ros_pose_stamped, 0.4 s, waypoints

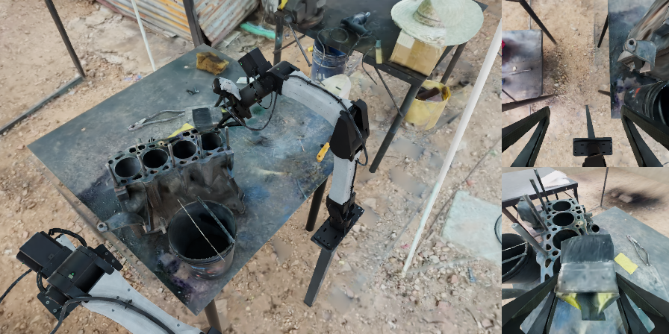R 424 -205 306, 50 65 -57, 80 -59 3, 74. L 281 352 308, 47 0 -88, 0 -100 0, 98. Camera -174 332 1052, 41 -47 -78, -75 -66 0
right_pose: {position: {x: 0.4242, y: -0.2052, z: 0.3061}, orientation: {x: -0.789, y: -0.405, z: -0.419, w: 0.198}}
right_gripper: {position: 0.0740}
left_pose: {position: {x: 0.2806, y: 0.3522, z: 0.3080}, orientation: {x: 0.970, y: 0.002, z: 0.244, w: 0.002}}
left_gripper: {position: 0.0982}

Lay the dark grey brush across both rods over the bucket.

right_pose: {position: {x: 0.3806, y: -0.1848, z: 0.4002}, orientation: {x: -0.719, y: -0.425, z: -0.539, w: 0.107}}
right_gripper: {position: 0.0333}
left_pose: {position: {x: 0.2807, y: 0.3522, z: 0.3083}, orientation: {x: 0.970, y: 0.002, z: 0.244, w: 0.002}}
